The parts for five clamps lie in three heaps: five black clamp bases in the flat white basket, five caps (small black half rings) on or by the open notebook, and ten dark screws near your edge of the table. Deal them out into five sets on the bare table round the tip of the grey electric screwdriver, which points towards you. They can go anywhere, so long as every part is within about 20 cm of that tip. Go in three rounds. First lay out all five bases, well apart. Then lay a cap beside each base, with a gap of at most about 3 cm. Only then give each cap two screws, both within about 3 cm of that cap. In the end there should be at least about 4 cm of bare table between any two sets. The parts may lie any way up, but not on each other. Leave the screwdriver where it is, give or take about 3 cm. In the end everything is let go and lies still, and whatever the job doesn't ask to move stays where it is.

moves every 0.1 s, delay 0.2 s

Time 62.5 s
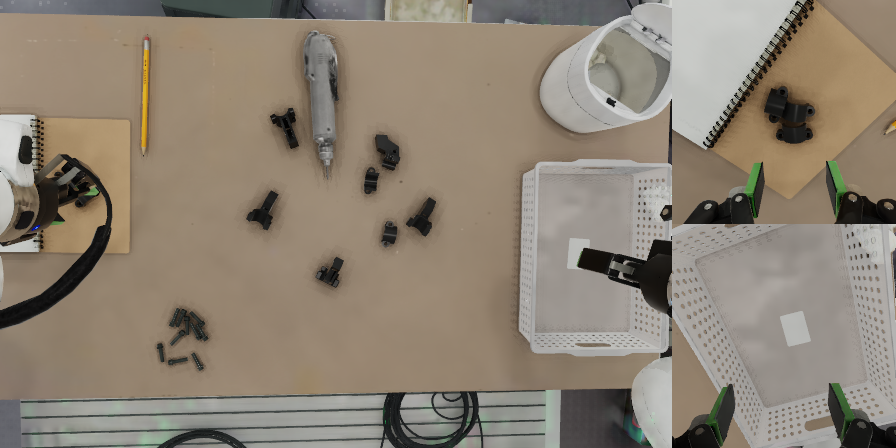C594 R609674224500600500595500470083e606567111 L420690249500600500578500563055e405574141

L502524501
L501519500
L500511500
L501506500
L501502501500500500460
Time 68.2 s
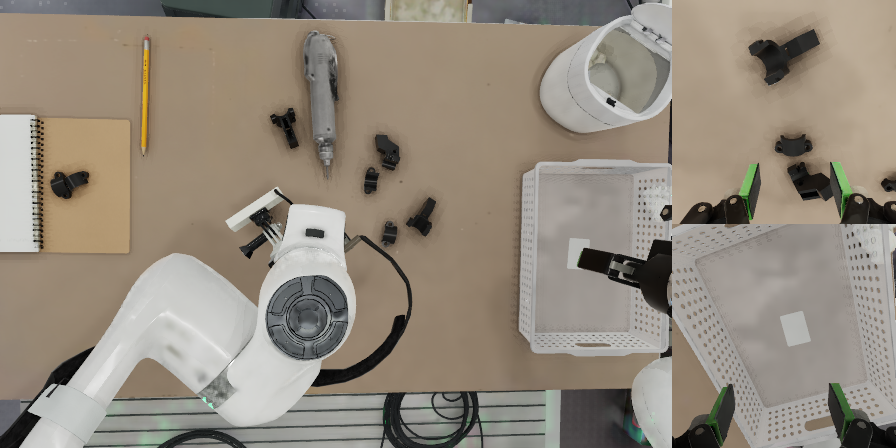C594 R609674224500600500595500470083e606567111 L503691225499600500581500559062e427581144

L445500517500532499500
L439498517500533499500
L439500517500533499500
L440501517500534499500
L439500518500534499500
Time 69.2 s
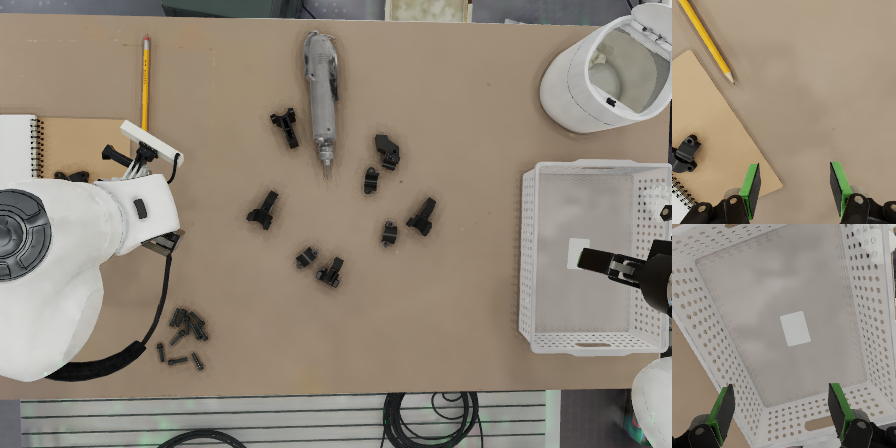C594 R609674224500600500595500470083e606567111 L443689243499600500585501448062e409574140

L441500518500534499500
L448500517499530500500
L456500515499525500500
L476499509500515500500
L488500504500507499500
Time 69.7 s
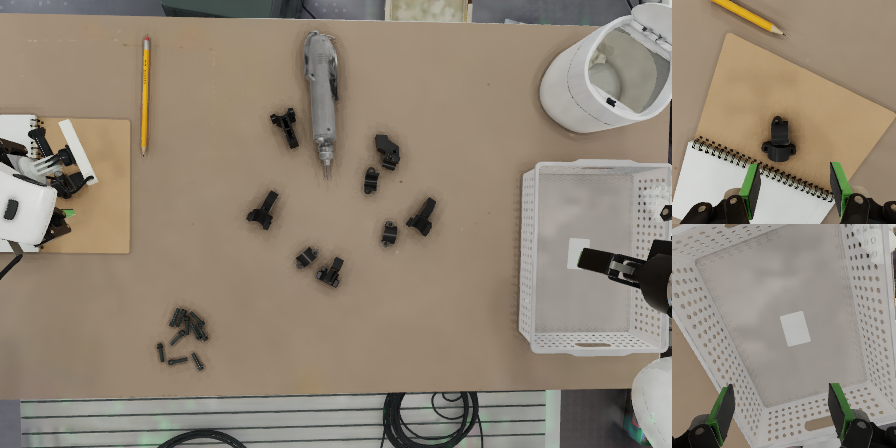C594 R609674224500600500595500470083e606567111 L412689252500600500540500409062e403575142

L499500501500503499500
hold
hold
hold
hold
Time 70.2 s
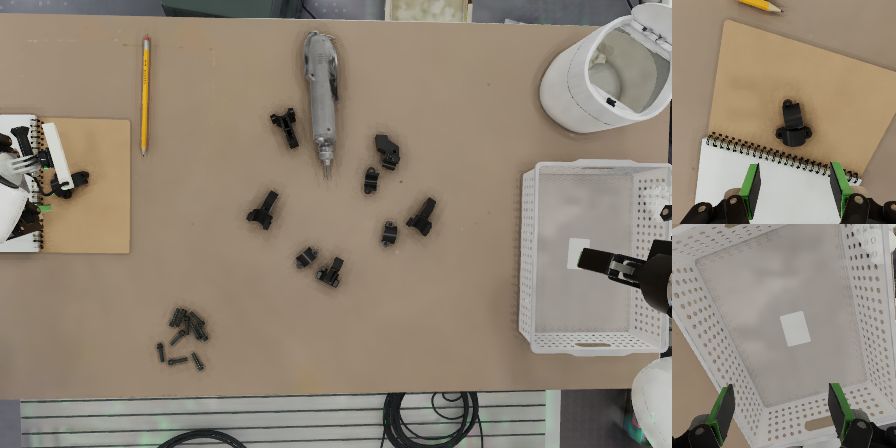C594 R609674224500600500595500470083e606567111 L407689254500600500531500405062e402576144

L505508501500499500494
L510515502500499500494
L509525503500499500495
L504528502
L500524501
L501518500
L501509500
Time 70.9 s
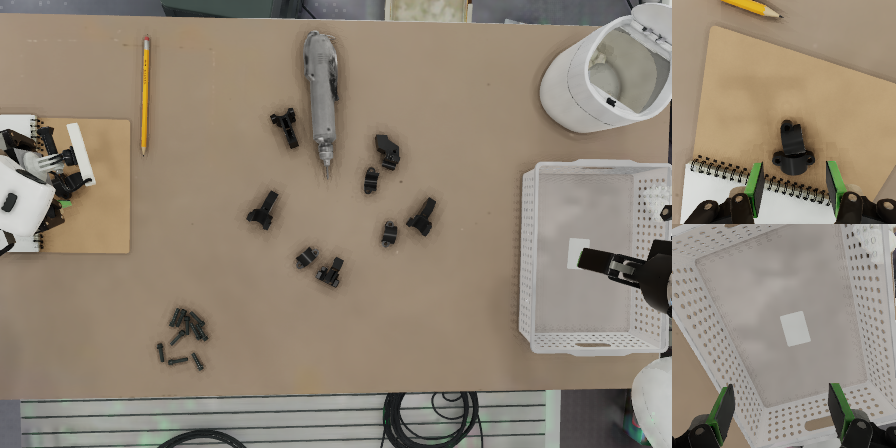C594 R609674224500600500595500470083e606567111 L410699255500600499532499405055e403578149

L500505500
L500502500501500500460
L500501500501500500460
L500500500500500500460
L500500499500500500460
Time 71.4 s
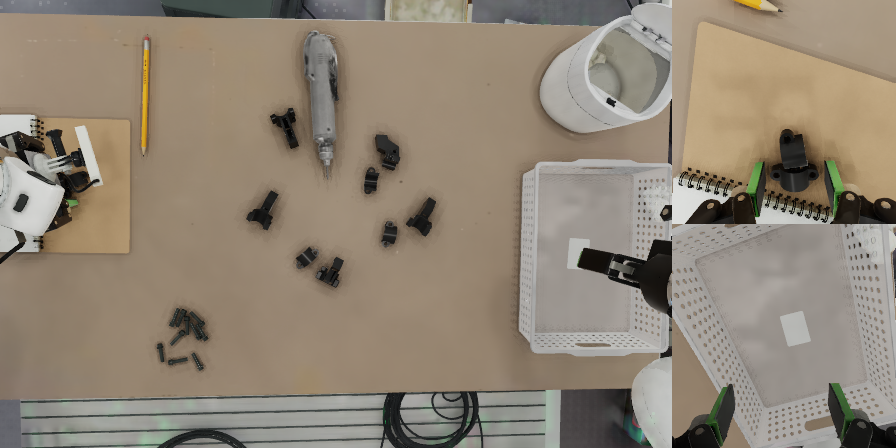C594 R609674224500600500595500470083e606567111 L410703255500600500532500405048e403579151

L500494500500500500460
L500489500500500500460
L500473499
L500462499
L500467499
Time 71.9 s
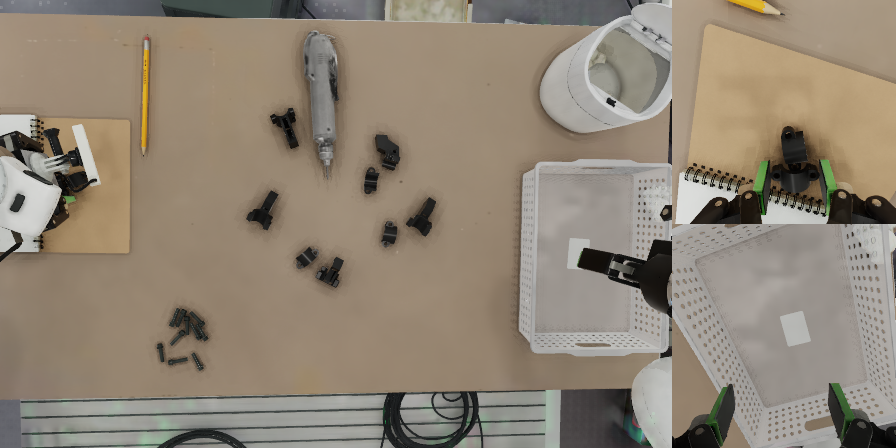C594 R609674224500600500595500470083e606567111 L410700255500600500532500405044e403578150

L499482498
L499498500
hold
hold
hold
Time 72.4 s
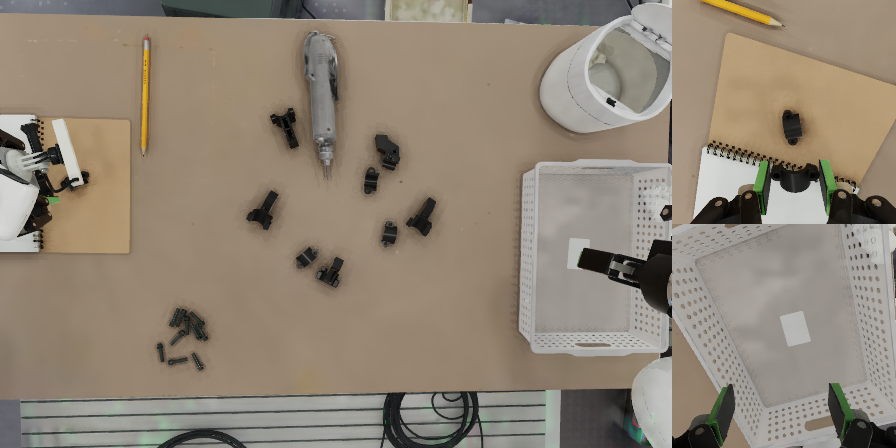C594 R609674224500600500595500470083e606567111 L410689255501600500532499405044e402576145

hold
L504500499
L509500498
L530500495
L547500492
L564499489
L566499489
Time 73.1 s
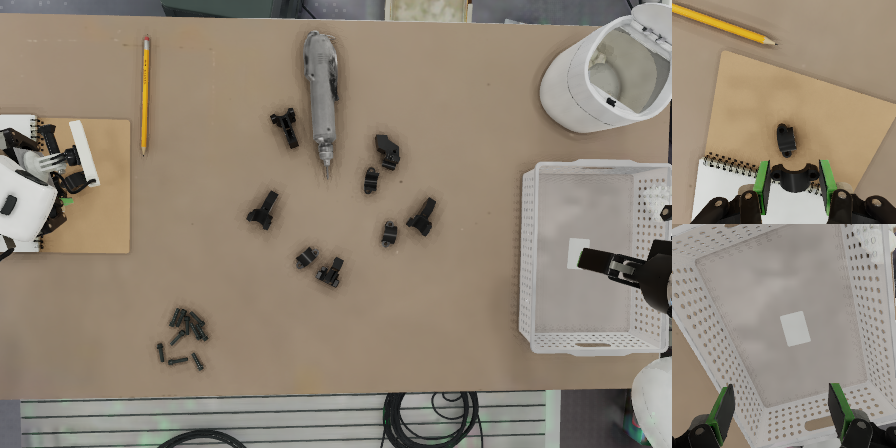C594 R609674224500600500595500470083e606567111 L418689254501600499532499405044e404576145

L567500490
L568501491
L567501491
L566499490
L551504492
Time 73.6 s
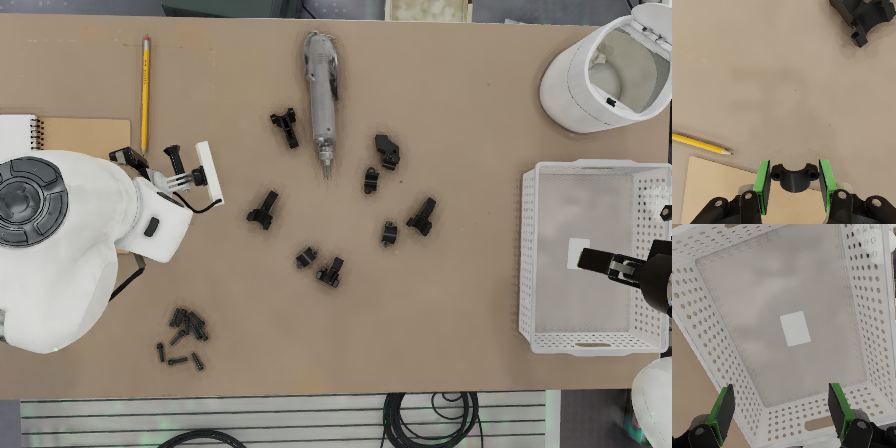C594 R609674224500600500595500470083e606567111 L454689248501600500532500405044e412577145

L538510495
L517522499
L508529501
L501529501
L500523501
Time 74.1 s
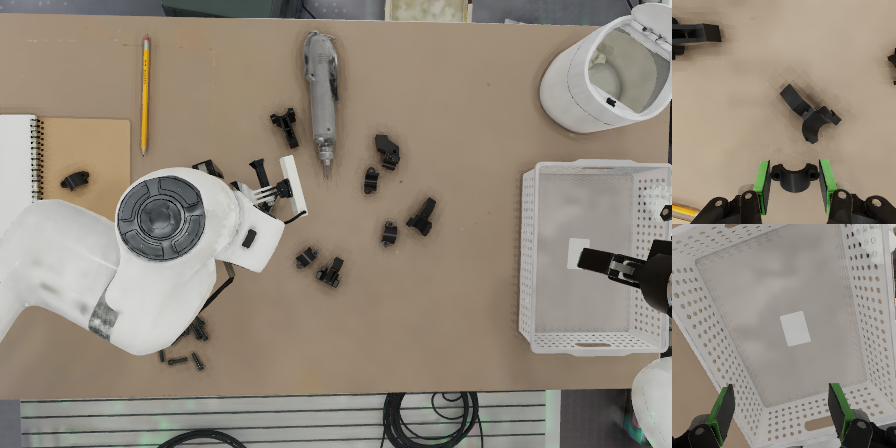C594 R609674224500600500595500470083e606567111 L475695244500600499532499405043e419581150

L500512500
L500506500
L500502500501500500514
L500501500501500500510
L500500500500500500510
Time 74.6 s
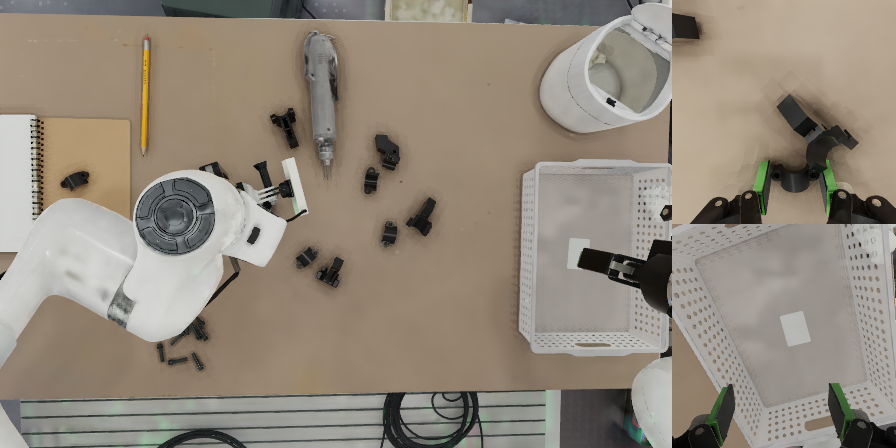C594 R609674224500600500595500470083e606567111 L475704245500600499532499405043e420584154

hold
hold
hold
L500493500
L500486500
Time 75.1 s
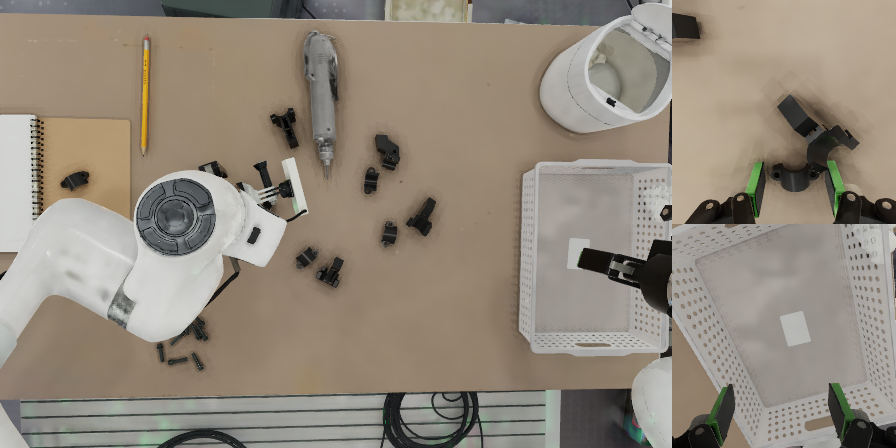C594 R609674224500600500595500470083e606567111 L475704245500600500532500405054e420584153

L496469500500500500478
L493457500500500500478
L476467502500498500481
L462485504499497500490
L445502509499497500500
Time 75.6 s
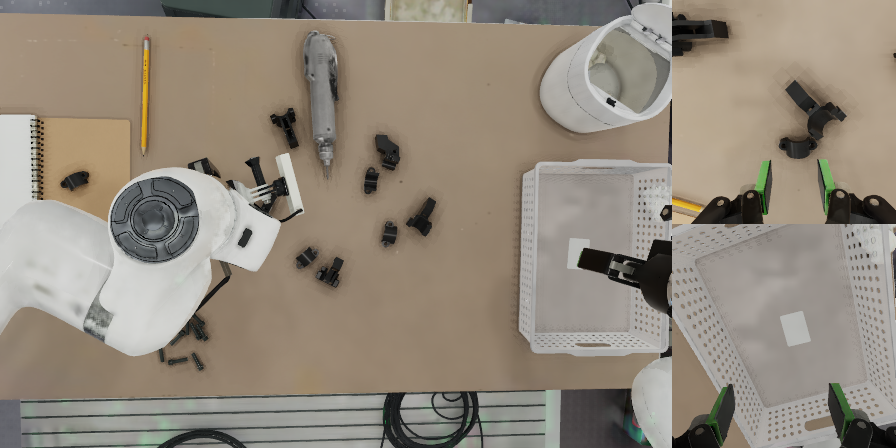C594 R609674224500600500595500470083e606567111 L473691245500600501533501405037e417580149

L440501511500497499500
L437498509500497499500
L437499508500497499500
L438500509500496500500
L438500510501496500500
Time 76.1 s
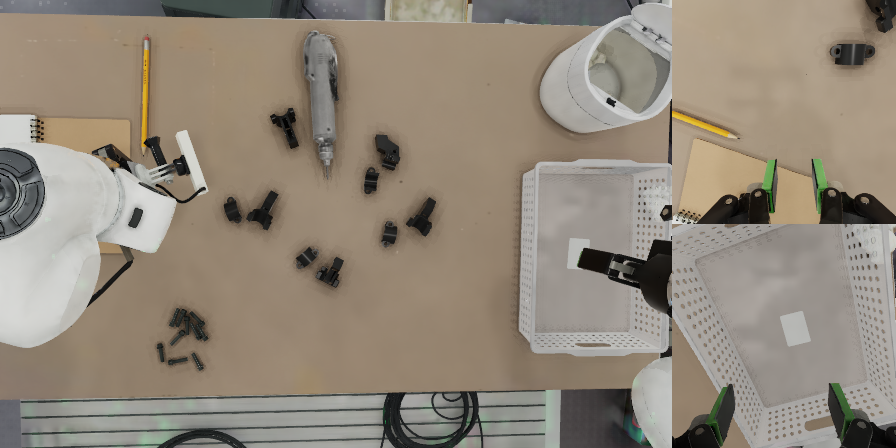C594 R609674224500600500595500470083e606567111 L443689250500600499539500408031e409577145

L447499508501497500500
L455500507500498499500
L475500504
L487500503
hold
